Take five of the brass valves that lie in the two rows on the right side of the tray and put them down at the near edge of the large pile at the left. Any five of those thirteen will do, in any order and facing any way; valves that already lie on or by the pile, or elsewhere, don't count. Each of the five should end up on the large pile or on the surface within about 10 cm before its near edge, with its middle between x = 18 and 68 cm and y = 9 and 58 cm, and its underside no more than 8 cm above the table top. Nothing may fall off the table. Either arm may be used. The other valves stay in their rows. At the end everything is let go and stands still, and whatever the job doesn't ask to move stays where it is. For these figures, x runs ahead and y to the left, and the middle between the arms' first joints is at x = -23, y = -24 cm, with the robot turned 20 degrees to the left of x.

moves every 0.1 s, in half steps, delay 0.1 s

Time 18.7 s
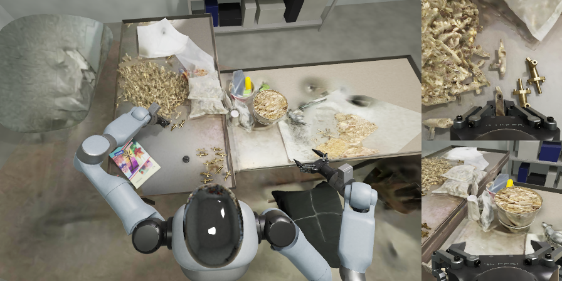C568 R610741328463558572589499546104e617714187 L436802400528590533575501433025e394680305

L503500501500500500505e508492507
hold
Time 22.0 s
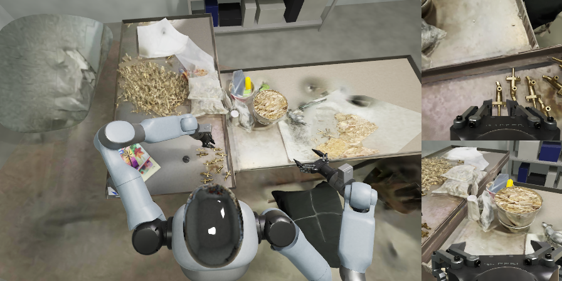C568 R610741328463558572589499546104e617714187 L510793354543590497491501400024e418667318

L526554497
L523544496
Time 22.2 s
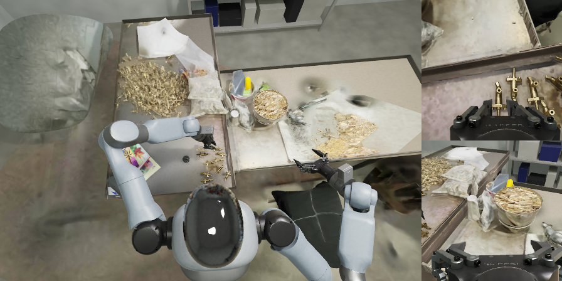C568 R610741328463558572589499546104e617714187 L512798354542591497491501400024e421671320

L515530498e505536509
L510518501e496528505
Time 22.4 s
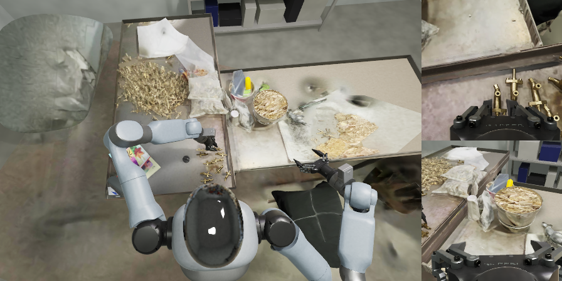C568 R610741328463558572589499546104e617714187 L514801354542590497490501400024e422674321

L507514501
L504506503500500500476
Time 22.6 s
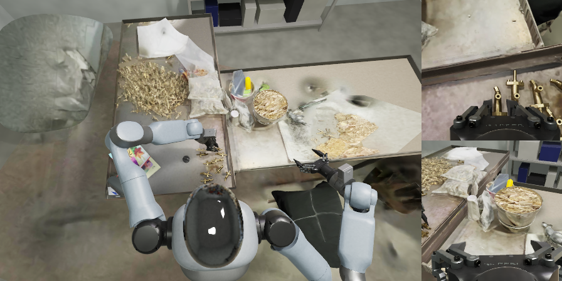C568 R610741328463558572589499546104e617714187 L514803353543590497491501400024e421676322

L502502503500502500476
L501500502500502500486
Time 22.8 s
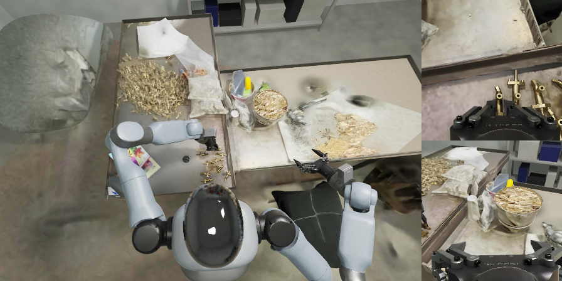C568 R610741328463558572589499546104e617714187 L514803354543590497491501400013e422676322

L502500499500500500488
L502500499500500500488
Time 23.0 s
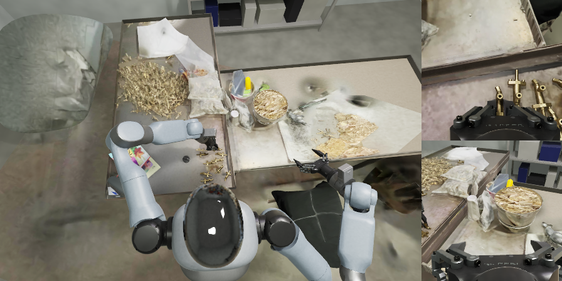C568 R610741328463558572589499546104e617714187 L514803354543590497491501400012e422677322

L502500499500502500488
hold
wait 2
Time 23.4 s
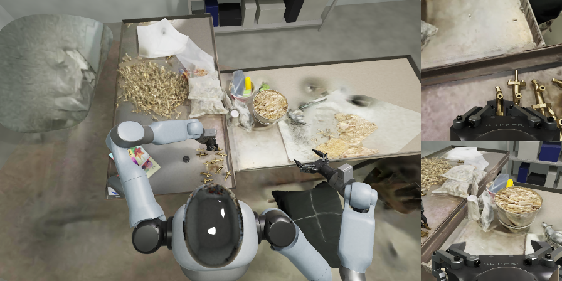C568 R610741328463558572589499546104e617714187 L515803354543590496490501400012e422676322

hold
L498480501
L498460501
L472438516502490499490
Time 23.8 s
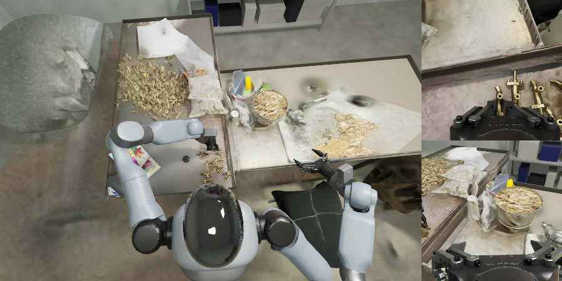C568 R610741328463558572589499546104e617714187 L514800354542590496490500401012e421674321

L447430528500480500490
L408444544500470500490
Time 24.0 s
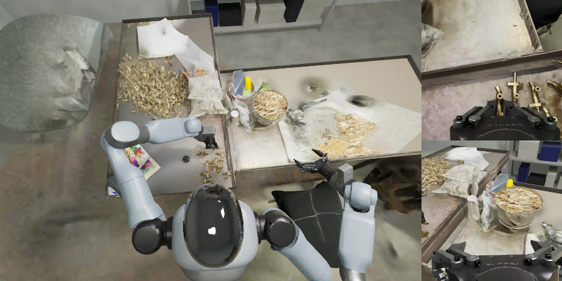C568 R610741328463558572589499546104e617714187 L511795356543590498494501400012e418671319

L387462552500464500490
L369482557500458500490
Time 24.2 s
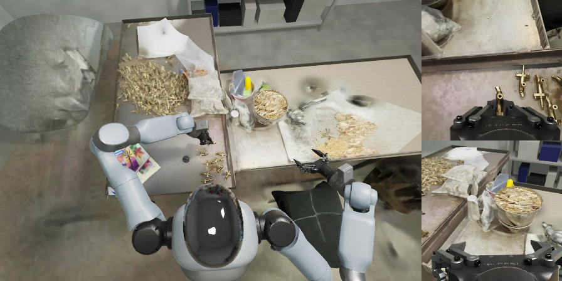C568 R610741328463558572589499546104e617714187 L498789362543590504509500400012e408668313

L374486557500460500490
L372492558501460502490
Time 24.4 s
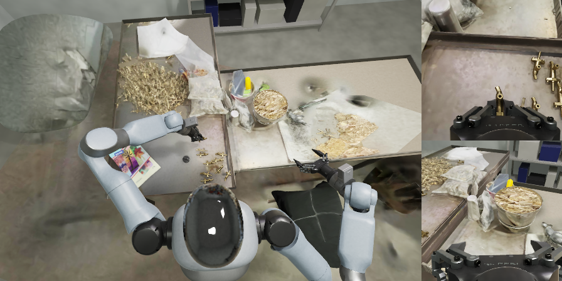C568 R610741328463558572589499546104e617714187 L486787368542590510523500403012e401667308

L370494563501458502490
L369498564500458500490
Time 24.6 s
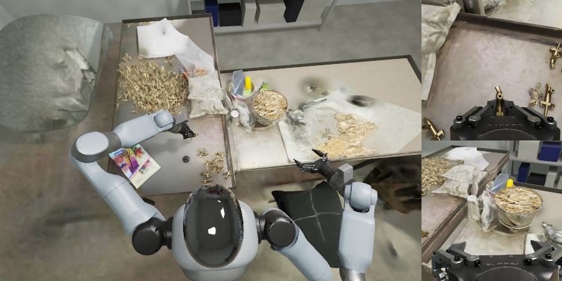C568 R610741328463558572589499546104e617714187 L473787374540590516537500407012e395668303

L369502564500458500490
L366506563501458502490
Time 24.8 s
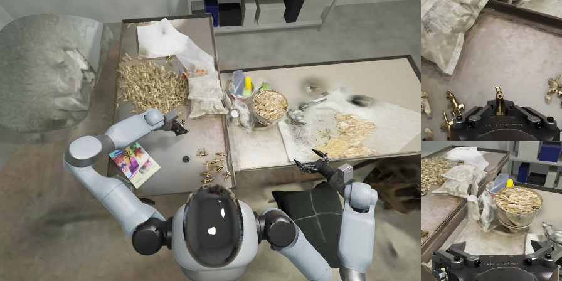C568 R610741328463558572589499546104e617714187 L460787380538590522550500413012e391669299

L365508562501458502490
L366518559500458500490
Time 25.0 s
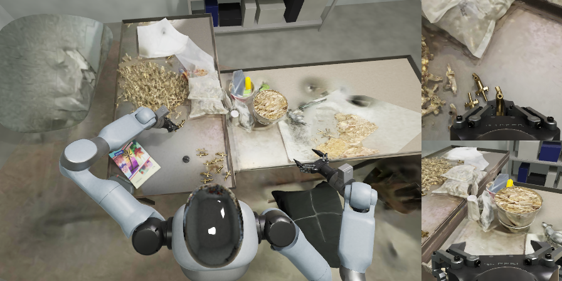C568 R610741328463558572589499546104e617714187 L447787387534590527562501422012e388671297

L367526561500458500490e495514498
L391544547499466503490e507516512
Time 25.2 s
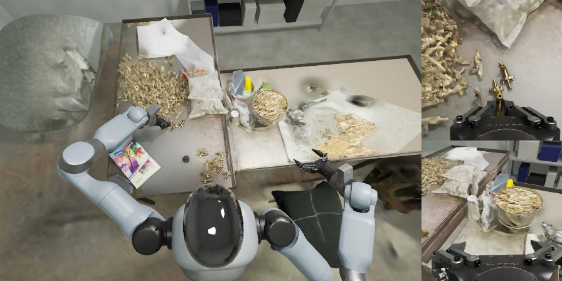C568 R610741328463558572589499546104e617714187 L435790393530590532573499432012e387673296

L418554537500476504490
L460552518500488500490
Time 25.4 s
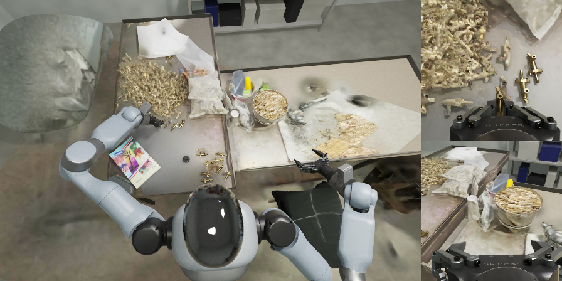C568 R610741328463558572589499546104e617714187 L426795396526590534579501438012e388675298

L479544507
L495528503
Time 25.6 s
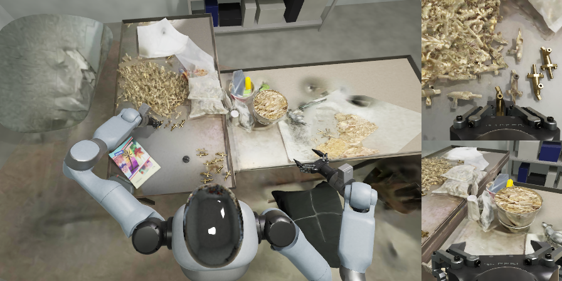C568 R610741328463558572589499546104e617714187 L424799397526590535580501440012e388677299

L499518503
L500508504500498500518e511494512
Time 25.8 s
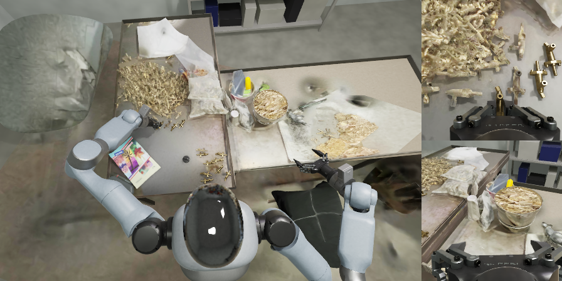C568 R610741328463558572589499546104e617714187 L423802397526590535580500440012e389678300

L501504502500500500518e512490509
L497502502501500502515
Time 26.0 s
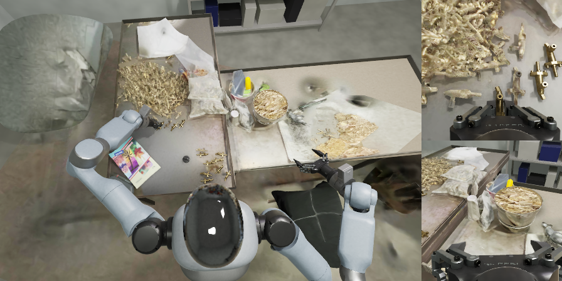C568 R610741328463558572589499546104e617714187 L424802397526590535580500440019e390678301

L496500500501500502505
hold
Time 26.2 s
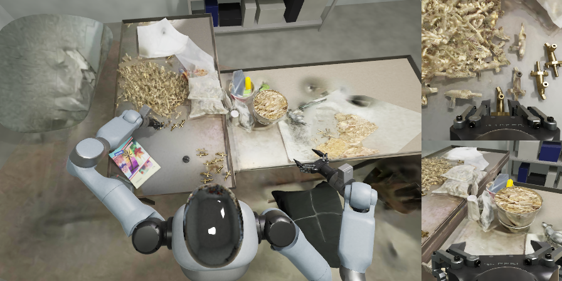C568 R610741328463558572589499546104e617714187 L424802397526590535580500440028e390678301

hold
hold
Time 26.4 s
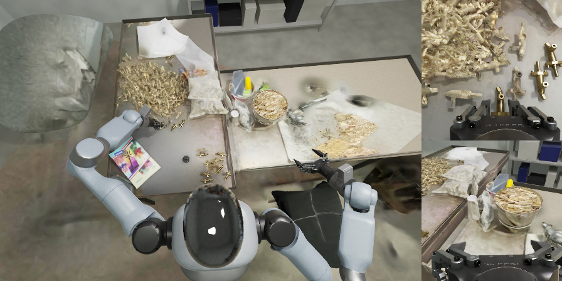C568 R610741328463558572589499546104e617714187 L424802397525590535580501440029e390677301

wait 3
L500482500
L500466500
L521444488500506500500
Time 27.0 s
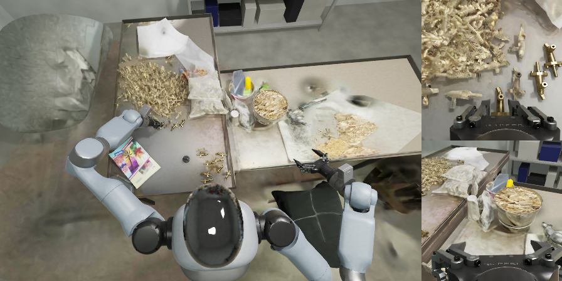C568 R610741328463558572589499546104e617714187 L424799398525590535580501440029e390675300

L542434472499514498500
L580444455499526498500
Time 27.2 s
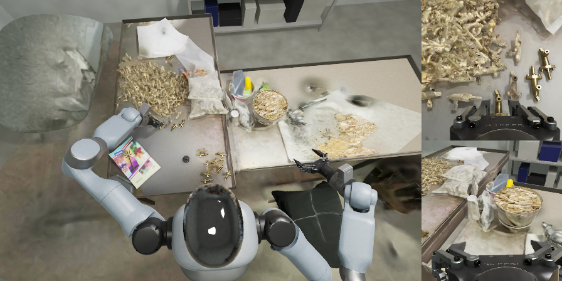C568 R610741328463558572589499546104e617714187 L428792396527590534577501436029e389672298

L602462441497534499500e511456496
L619482429497540499500e519462505
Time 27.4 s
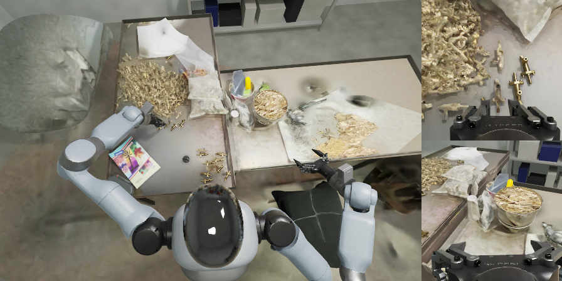C568 R610741328463558572589499546104e617714187 L437788390530590530569501428029e390667297

L620486431500542500500
L618494427497540499500
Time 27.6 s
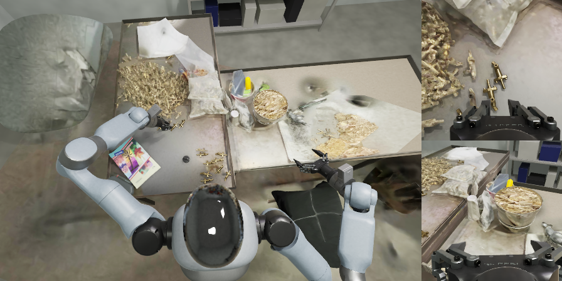C568 R610741328463558572589499546104e617714187 L449787384534590526558502418029e392664298

L619496429497540499500
L620498431499540498500
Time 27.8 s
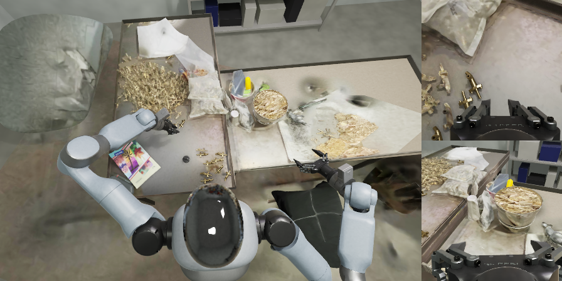C568 R610741328463558572589499546104e617714187 L460787377537591520546501411029e395662300

L622498432499540498500
L620500431499540498500
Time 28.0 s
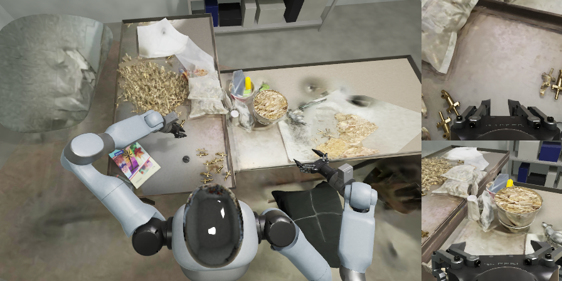C568 R610741328463558572589499546104e617714187 L472786370540590515533501406029e398661303

L620502431499540498500
L616508428498540501500e544512537
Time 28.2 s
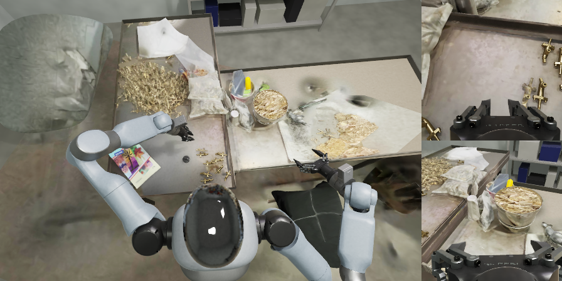C568 R610741328463558572589499546104e617714187 L484786364542590510519502402029e403661306

L617508430498540501500e547516540
L610510434497536499500
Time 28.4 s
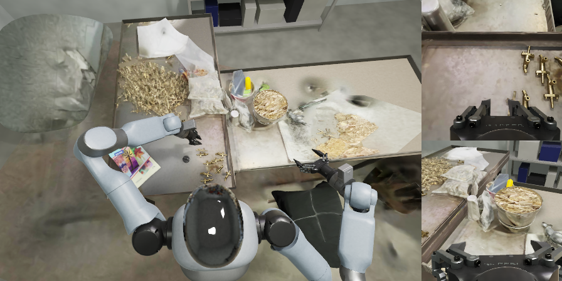C568 R610741328463558572589499546104e617714187 L493787359542590505508502400029e407661309

L599512440499534498500
L570514457499524498500
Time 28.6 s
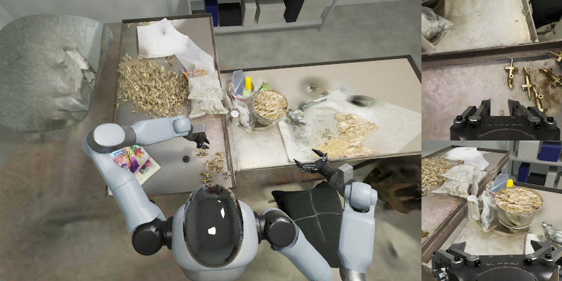C568 R610741328463558572589499546104e617714187 L503788352543590500496501400029e412662313

L547514469497516499500
L522508486498508501500
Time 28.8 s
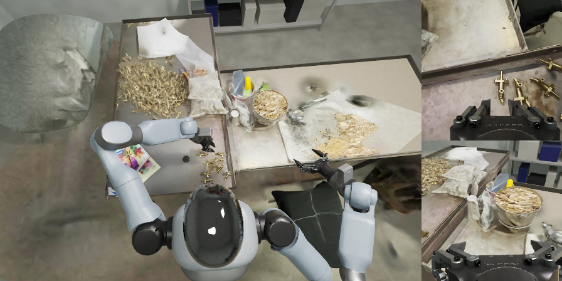C568 R610741328463558572589499546104e617714187 L510789348543590496488501401029e417663316

L510502497
hold
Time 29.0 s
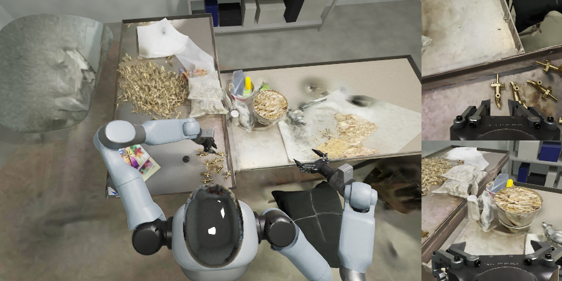C568 R610741328463558572589499546104e617714187 L511790347542590494486501401029e418664317

hold
hold
